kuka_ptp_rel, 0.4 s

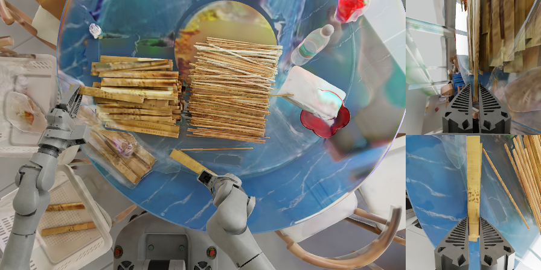R joints 66 -33 -134 -82 70 -56 42, 549 -255 50, 0 0 -100, 85 -52 0, 29. L joints 3 32 40 -61 42 6 -26, 880 263 95, 89 -11 -44, -44 5 -90, 19. Camera 667 -175 1007, 6 -1 -100, 1 -100 1

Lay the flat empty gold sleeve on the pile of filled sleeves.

R: GRIP(24.5)
L: PTP_REL {A1 0.02, A2 -0.03, A3 0.04, A4 -0.05, A5 0.01, A6 0.10, A7 -0.03}
L: GRIP(7.8)
